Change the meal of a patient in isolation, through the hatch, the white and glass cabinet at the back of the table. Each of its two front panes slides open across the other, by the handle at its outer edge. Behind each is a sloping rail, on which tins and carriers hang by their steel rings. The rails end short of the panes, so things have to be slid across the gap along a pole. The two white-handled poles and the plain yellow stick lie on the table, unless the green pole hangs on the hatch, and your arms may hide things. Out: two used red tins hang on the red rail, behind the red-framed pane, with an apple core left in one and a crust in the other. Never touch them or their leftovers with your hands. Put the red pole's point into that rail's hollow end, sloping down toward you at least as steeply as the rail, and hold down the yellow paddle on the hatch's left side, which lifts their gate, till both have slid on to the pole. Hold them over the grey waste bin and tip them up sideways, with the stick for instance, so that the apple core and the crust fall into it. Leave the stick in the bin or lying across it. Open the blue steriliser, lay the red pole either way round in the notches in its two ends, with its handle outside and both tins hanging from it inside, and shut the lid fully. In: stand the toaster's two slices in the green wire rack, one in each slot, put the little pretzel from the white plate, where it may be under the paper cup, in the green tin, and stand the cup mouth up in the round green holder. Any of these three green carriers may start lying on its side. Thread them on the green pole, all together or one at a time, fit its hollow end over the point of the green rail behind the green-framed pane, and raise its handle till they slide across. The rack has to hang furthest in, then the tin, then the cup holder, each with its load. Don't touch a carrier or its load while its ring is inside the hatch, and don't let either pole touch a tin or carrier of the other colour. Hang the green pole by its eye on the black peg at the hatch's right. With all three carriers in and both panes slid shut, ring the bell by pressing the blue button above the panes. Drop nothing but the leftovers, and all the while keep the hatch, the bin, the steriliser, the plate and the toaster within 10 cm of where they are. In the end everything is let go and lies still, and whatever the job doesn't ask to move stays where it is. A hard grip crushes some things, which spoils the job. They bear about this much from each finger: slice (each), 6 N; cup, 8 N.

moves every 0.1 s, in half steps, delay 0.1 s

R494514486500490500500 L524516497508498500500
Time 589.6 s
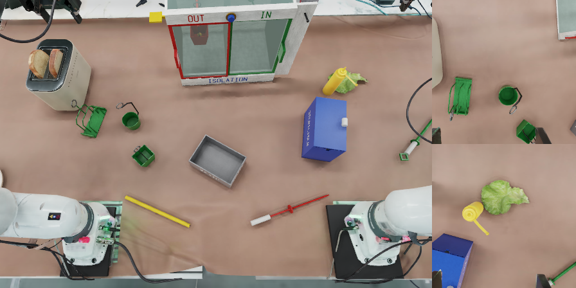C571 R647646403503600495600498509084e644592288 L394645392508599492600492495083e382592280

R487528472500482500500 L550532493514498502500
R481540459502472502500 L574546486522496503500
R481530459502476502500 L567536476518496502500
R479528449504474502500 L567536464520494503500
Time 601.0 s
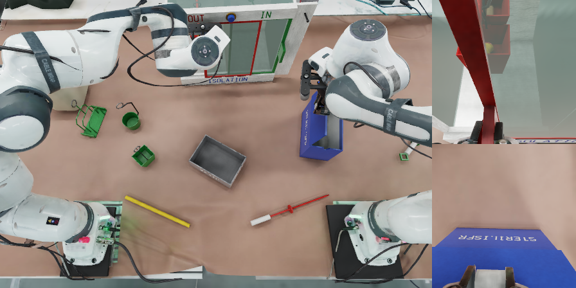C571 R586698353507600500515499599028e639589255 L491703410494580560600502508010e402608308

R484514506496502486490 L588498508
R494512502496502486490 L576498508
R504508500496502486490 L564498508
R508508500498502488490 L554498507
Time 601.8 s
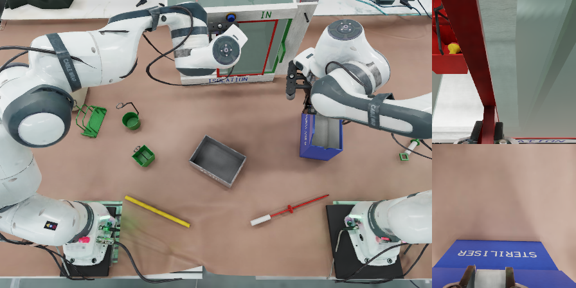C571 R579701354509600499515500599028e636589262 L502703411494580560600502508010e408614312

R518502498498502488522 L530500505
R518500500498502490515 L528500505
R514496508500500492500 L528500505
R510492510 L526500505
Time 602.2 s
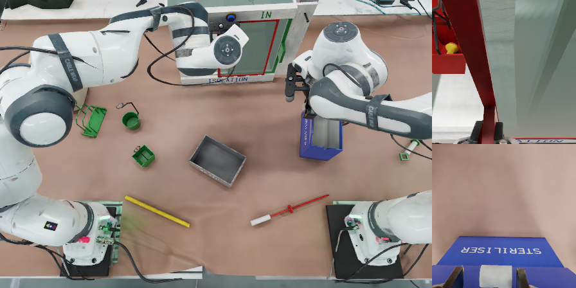C571 R580702353512599497516501599050e636589263 L504703411494580560600501508010e409614312

R506492510 L520500505
R504494508 L512500504
R502498504 L502500504
R502500502 L498500504
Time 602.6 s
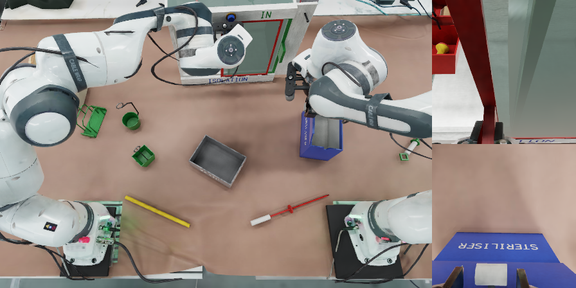C571 R581701354514599498516500599050e636589264 L507703411496580560600500507011e410616313

L498500504
L498500504
L498500504
L498500504
L498500504500500500519
L498500504500500500519
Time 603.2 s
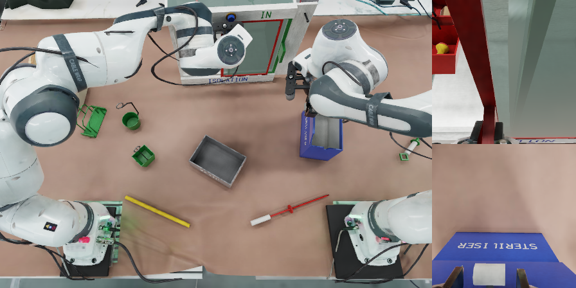C571 R581701354514599498516500599050e636589264 L507703411495580560600500507010e410616313

L498500504500500500519
L496504502500500500510
L492510498
L492512496
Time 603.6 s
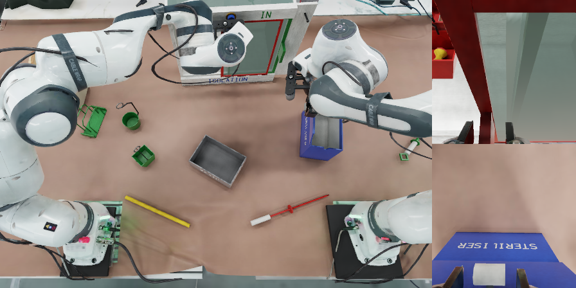C571 R581701354514599498516500599050e636589264 L508701412496579561600499507029e411616313

L492510496
L492506496
L492502496
L494500496
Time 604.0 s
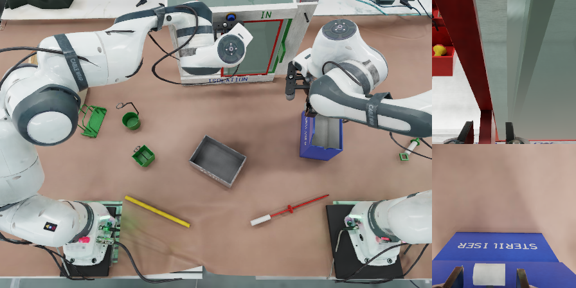C571 R581701354514599498516500599050e636589264 L507703412496580560600499507029e411616314

L494498496
R498480500 L494498496
R494458500 L494496496
R490428502 L494496498
R488404502 L494494498
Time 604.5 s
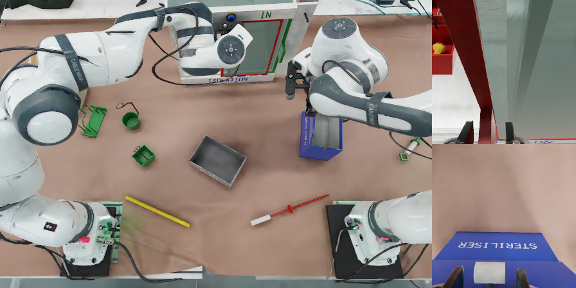C571 R581699354514599497516500599050e636589264 L507703411496580560600500507029e411616314

R490402500 L494494498
R494426496 L496472484
R498454492 L499454470
R502476488 L499456468
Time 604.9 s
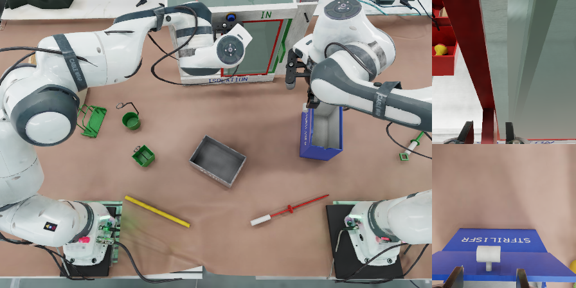C571 R579689356515599497517500599050e636589263 L507703411496580560600500507029e410616313

R504486486 L501452462
R504488488 L499458458
R502488488 L497466458492496500500
R502488488 L495472462492496502500
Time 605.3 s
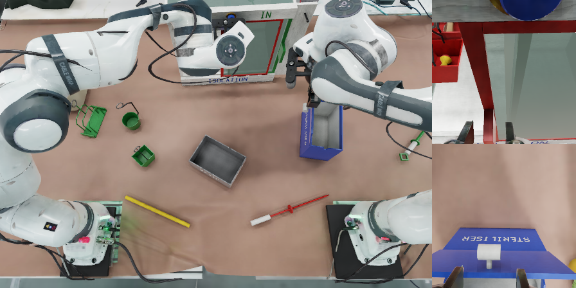C571 R579688356515599497516500599050e637589262 L508694408497577563600499505029e409611309

R502490488 L495478466492496502500
R500494490 L495484470490496502500
R498500490 L497488472490496502500
R498504494 L497488472490498502500
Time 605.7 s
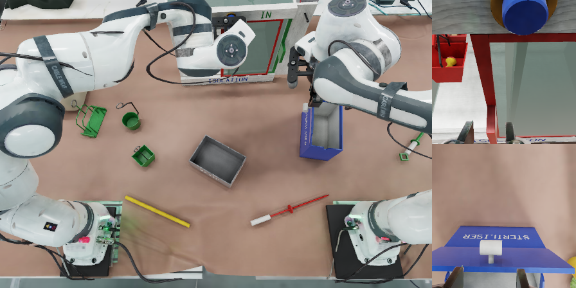C571 R579686355515599498516499599050e637589261 L508690406497577564600499506029e408609306

R498506496 L499488472490498502500
R498504500 L499488472490498502500
R498502502 L497492476490498502500
R498500504 L497496478490498502500
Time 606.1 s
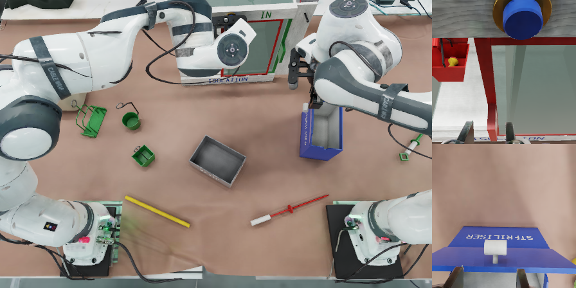C571 R580686354514599497516500599050e637589260 L508687404497577564600499507029e408608305

R498500504 L496502482490500502500
R498500504 L496504482490500502500
R498500504 L498504482490500502500
R498500504 L498504484490500502500
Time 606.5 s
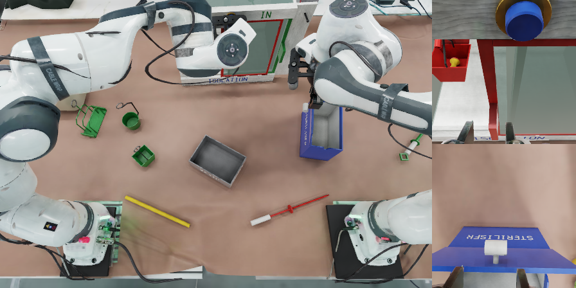C571 R579686354514599497516500599050e637589260 L507687403496577564600499507029e408607304

R498500504 L498502486492500502500
R498500504 L500500492494500502500
R500500504
hold
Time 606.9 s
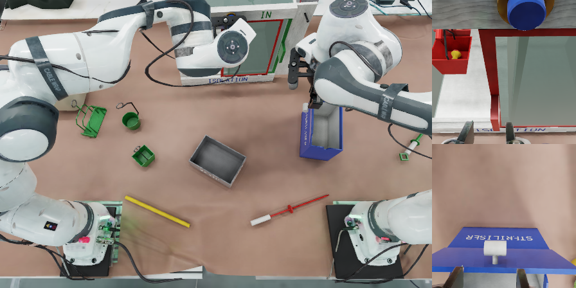C571 R579686354514599498516500599050e637589260 L507687401496579561600500507029e408607304

L502498504
L504498504
L504498504
L504498504
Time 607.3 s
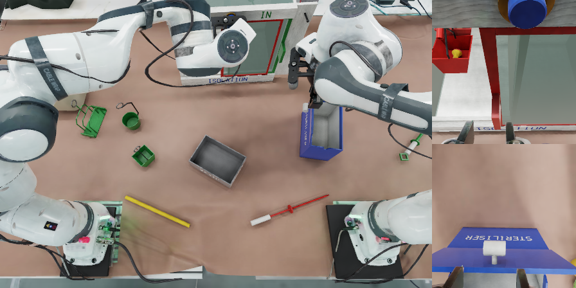C571 R579686354514599498516500599050e637589260 L507687401495580560600500507029e407607304

L504500504
L504502502
L504504502
L504504500
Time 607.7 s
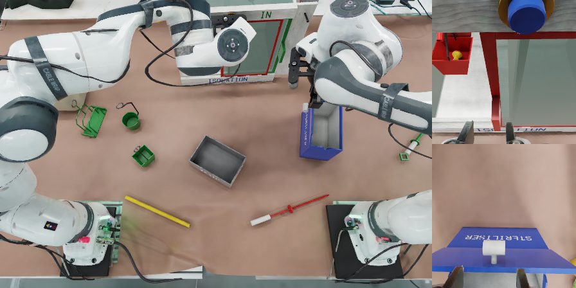C571 R580686354514599498516500599050e637589260 L507687401495579561600500507029e408607304

L504504500
R481512479502496500500 L504504500
R463524457502494500500 L504504500
R448534437504490500500 L504504500
R446542422504488500500 L504504500
R450544417504490498500 L504504500
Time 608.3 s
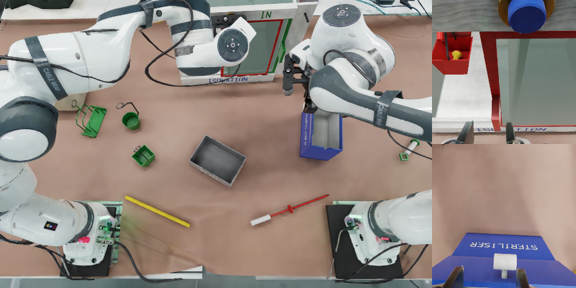C571 R574689350513599498511500599050e637589259 L507687401495580560600500507029e408607304

R458544415504492498500
R464542415504492498500
R468542413504492498500
R470542415504492498500
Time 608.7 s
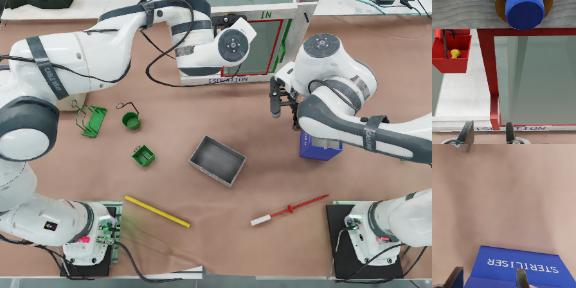C571 R566697339513599499504501600050e636589257 L507687401496580560600500507029e408608305

R474542413504492498500
R476542411504492498500
R480542411504492498500
R484542410506490498500
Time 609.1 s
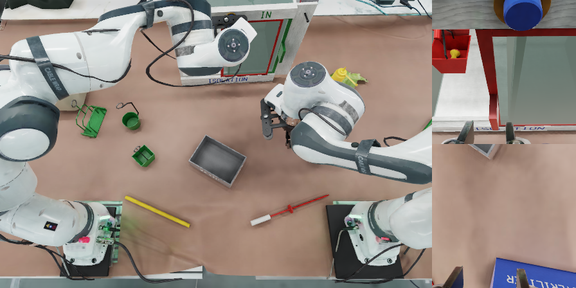C571 R561704327514599499497501600050e636589255 L508687401496580560600500507029e408608305

R489540408506490498500
R491540408506490498500
R495538408506490498483
R499538408506490498483
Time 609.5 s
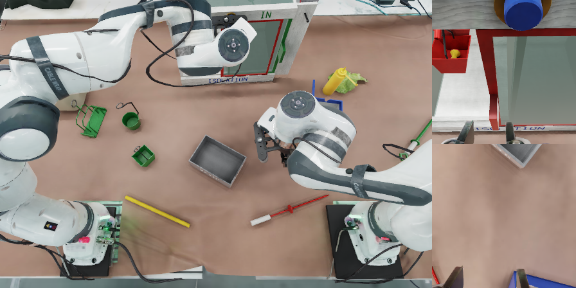C571 R558711314515599500489502599050e636589253 L507687401496580560600500507029e408608305

R503538408506490498484
R507538408506490498500
R511536408506490498500
R512536410506490498500
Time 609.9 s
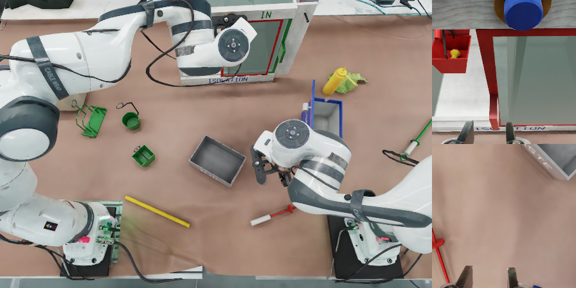C571 R557718301516599501482502598033e637590251 L507687401496580560600500507029e408608305

R518534410506490500500
R522534411506490500500
R524532417508490500500
R522520439508492500500
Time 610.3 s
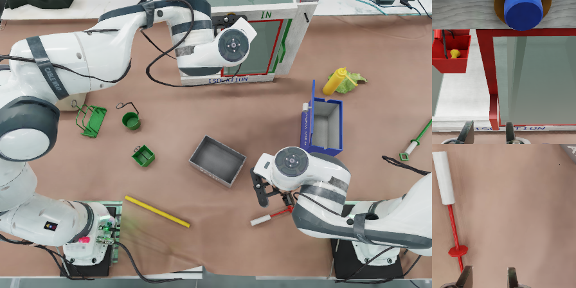C571 R558725287517599501475503597033e638590249 L507687401496580560600500507029e408608305

R521516451508494500500
R519512459508496500500
R519510461506496500500
R517508462506498500500
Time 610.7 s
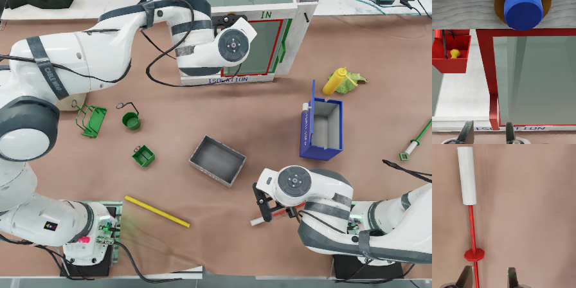C571 R560729280517598503470503595033e639590248 L507687401496580560600500507029e408608305

R515506466506498502500
R513504472508498502500
R513502476508498502500
R513500478508500502500
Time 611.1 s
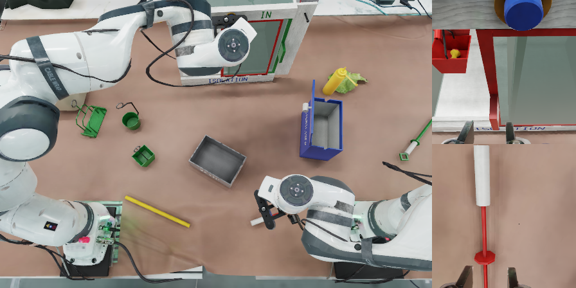C571 R562731275518598503467503594033e639590247 L507687401496580560600500507029e408608305

R513500478506500502500
R511500478506500502500
R510498484508500502500
R508496488508500502500
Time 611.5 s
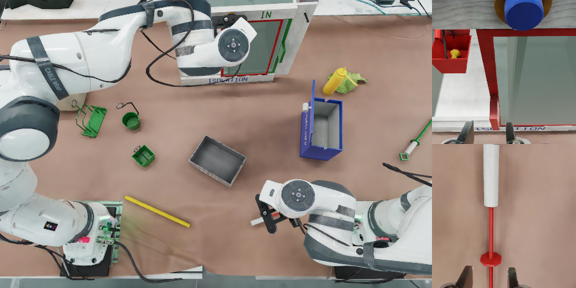C571 R563733273518598503466503594033e640590247 L507687401496580560600500507029e408608305

R506494490508502502500
R506492492508502502500
R506492494506504502500
R506490494506502502500
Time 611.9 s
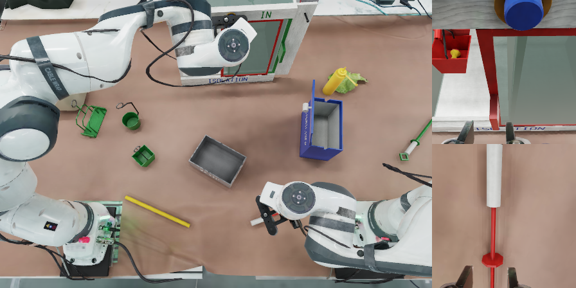C571 R563733273518598503465503594033e640590247 L507687401496580560600500507029e408608305

R506492496506502500500
R504492498
R504496500
hold
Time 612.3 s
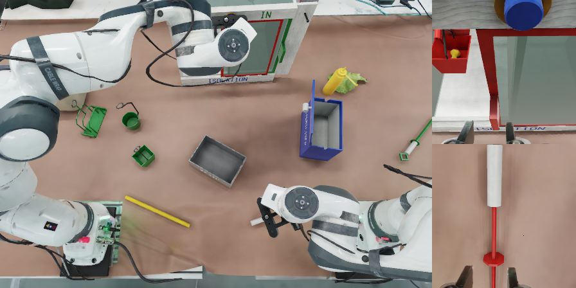C571 R563732272516598506466500594033e642591245 L507687401496580560600500507029e408608305

hold
hold
hold
hold
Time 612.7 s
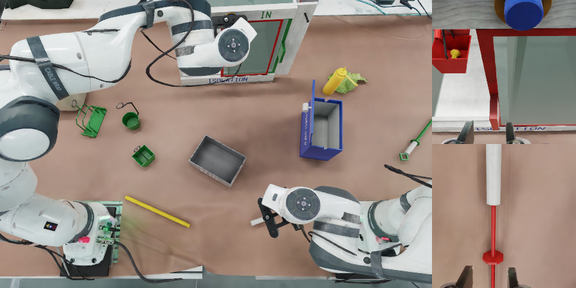C571 R564732272517598507466499594033e643591244 L507687401496580560600500507029e408608305

hold
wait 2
R496500500
R480524493
R466550487
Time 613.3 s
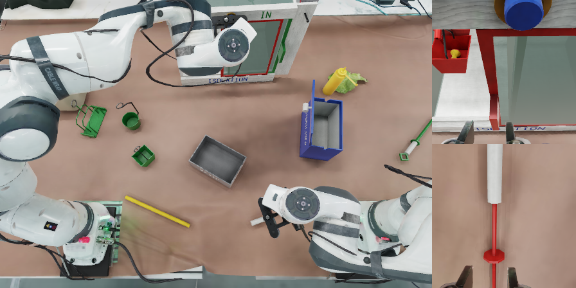C571 R564732272517598506467500594033e642591245 L507687401496580560600500507029e408608305

R464552487
R455572479
R445584472492498500500
R451572473490498502500
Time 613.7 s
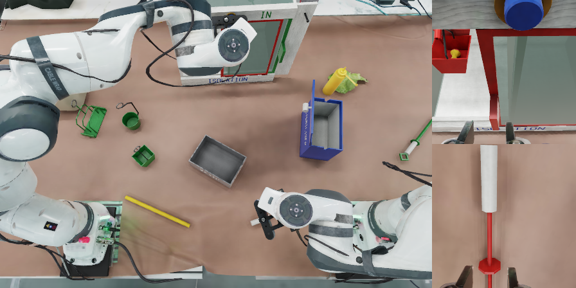C571 R561737272518598511467496594033e635590250 L507687401496580560600500507029e408608305

R455574465486500502500
R461574467486500502500
R471570473490500504500
R481570473488500504500
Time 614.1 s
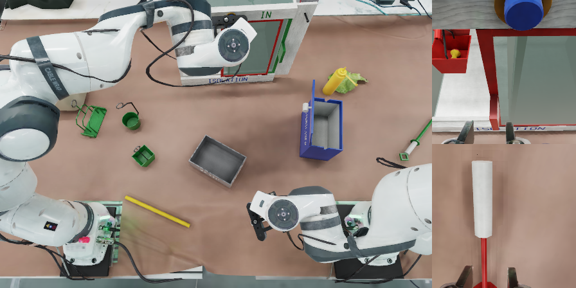C571 R557746271518598511467496594033e623591265 L507687401496580560600500507029e408608305

R489558476488500504500
R491544476490498502500
R489532476492498504500
R489524476494496504500
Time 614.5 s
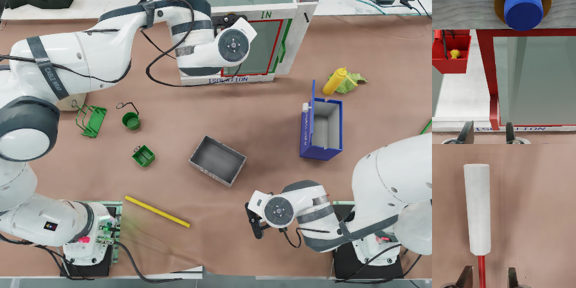C571 R557752271519598508468499595033e616594276 L507687401496580560600500507029e408608305

R489520478496496504500
R491518480496496504500
R491516480496496504500
R491516480494496504500
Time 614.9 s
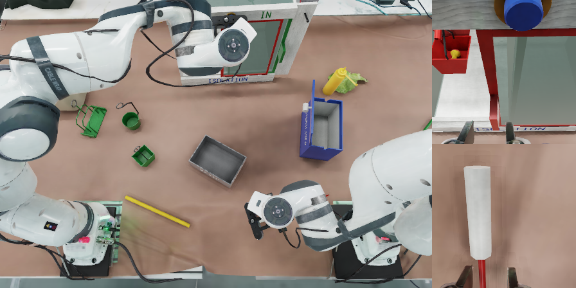C571 R557753271519598508468499595033e615595277 L507687401496580560600500507029e408608305

R491516480494498504500
R491516480494498504500
R493514480496498504467
R494512484496498502467
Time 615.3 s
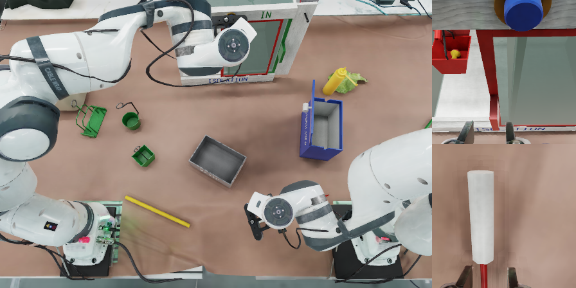C571 R556754270518598507467499594033e614595278 L507687401496580560600500507029e408608305

R496506492498500500468
R498502498500500500483
R498498502500500500494
R500498502502500500494
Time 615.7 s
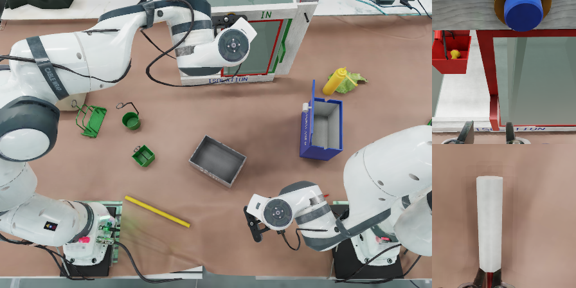C571 R556755268517598505467501594007e613596280 L507687401496580560600500507029e408608305

R500498502502500500494
hold
hold
R502498504
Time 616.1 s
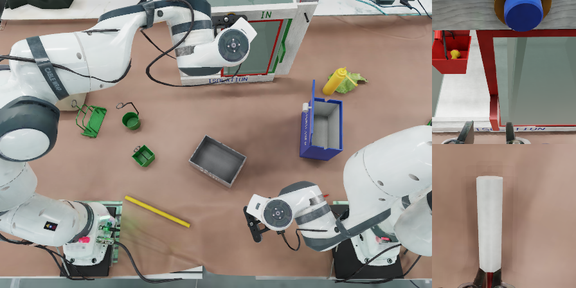C571 R555755268517598506467500594007e613596279 L507687401496580560600500507029e408608305

R502498504
R502472504
R502448502
R502422504
R506404514
R511420526510496500494
R517444530512494500494
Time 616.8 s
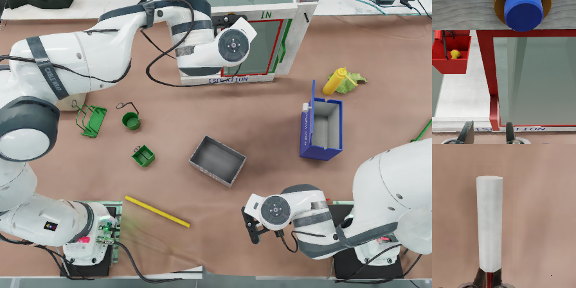C571 R553748265518598501468505595007e617593273 L507687401496580560600500507029e408608305

R521470527510496500494
R525488519
R524494513
R520494511
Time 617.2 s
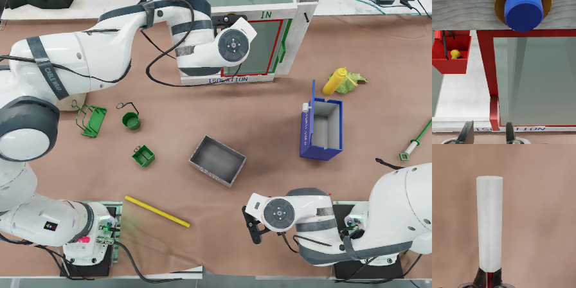C571 R553743267517598505467501594007e623591264 L507687401496580560600500507029e408608305

R516492512
R510490510
R506492508
R502494504
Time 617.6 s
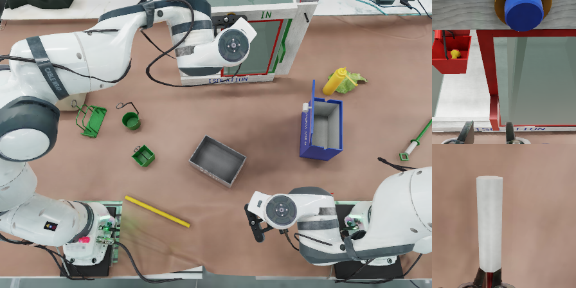C571 R555743268517598505466501594007e624591262 L507687401496580560600500507029e408608305

hold
hold
R498502496
R498504496
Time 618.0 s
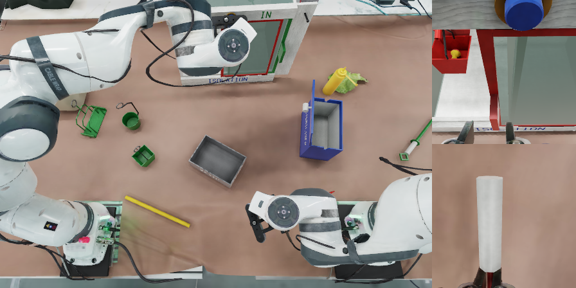C571 R556742269517598507466499594007e626590260 L507687401496580560600500507029e407607304

R498504496
R498504496
R498504496
R498504496
R498504496
R474496513498490502494 L486480492490504494500
R449488531500478506494 L472460483482508490500
R433482542500472508494 L463450475474512485500
R423480550502468508494 L453430475475516481500
R419484552500466508494 L451420475477516479500
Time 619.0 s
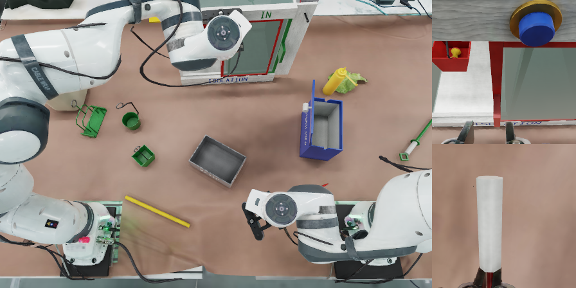C571 R551740273514599509458497591007e625591261 L505682401502583555600495505029e404604302

R419488550500464506494 L453418473479516477500
R419492552500464506494 L459414475485516476500
R419494552500464504494 L465414479491514474500
R419494552500466504494 L468412485495514472500
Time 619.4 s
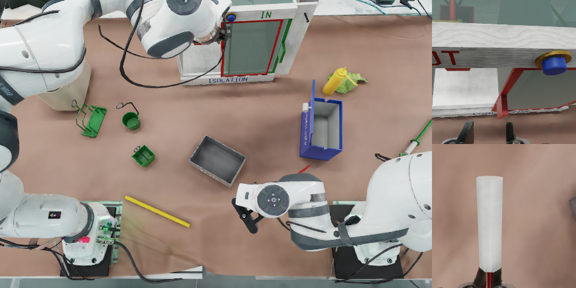C571 R541736282508599514443494582007e623591267 L498669399516587547598482500029e396598293

R437498538500474502494 L476436485499510480500
R439500542502474500494 L474434491501508480500
R437500548506472500494 L474430491503508478500
R430496558508468500494 L470418495503510476500
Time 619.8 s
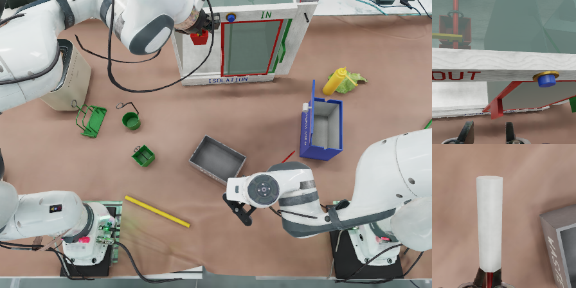C571 R532734289505599516432492573007e620593274 L494658399528584546596471497029e394594283

R441500544504474500494 L472434497504508482500
R441502548506474498494 L466430501508506484500
R438504554508472498494 L466428503510506482500
R430502562512470498494 L460418507513506478500
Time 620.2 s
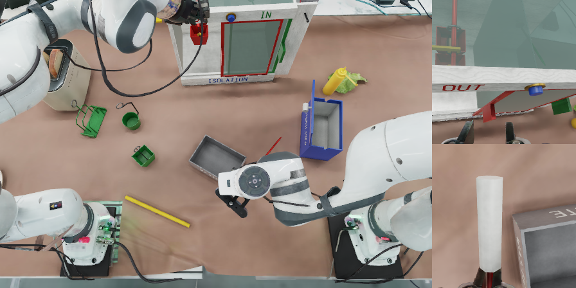C571 R525733297503598520423490563007e617595280 L489648399537580547592461494029e394592273

R441504546508476498494 L466436507510506484500
R441506548510476496494 L466434505510504484500
R439506552514474496494 L470430503513506480500
R434506562516470496494 L466422507515506476500
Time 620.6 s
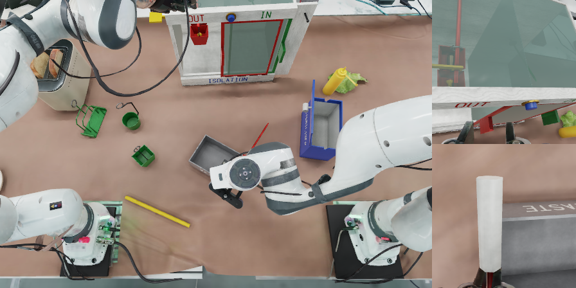C571 R519731305501597525416488553007e614597286 L482638402543574551589454492029e395591265

R445508546512476496494 L474440503512506482500
R445510550514478494494 L470442503512506484500
R442508554516476494494 L470438503514506482500
R436506564520472495494 L464428507517506480500
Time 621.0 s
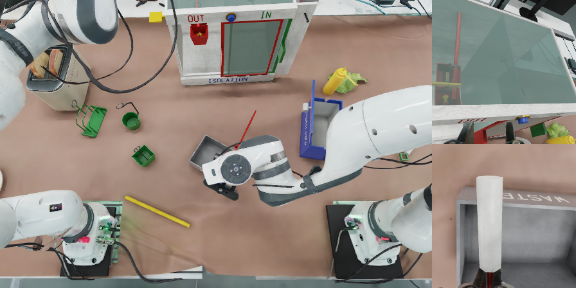C571 R513730314501595531410487542007e611600290 L475628404549567556584447489029e394591260

R447510549516478496494 L472446505512506484500
R447510551516478494494 L468446505514506486500
R446510555518476492494 L466444505516506486500
R442506564522474491494 L460436509520506485500
